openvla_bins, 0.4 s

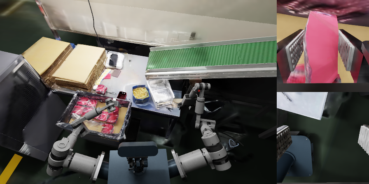R 392 144 1323, -2 56 83, 100 -2 4, 81. L -203 131 1412, 3 22 97, 100 7 -4, 41. Camera 1311, -1 -56 -83

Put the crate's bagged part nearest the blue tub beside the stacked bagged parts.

128 128 128 128 128 128 255 129 120 116 128 129 128 111
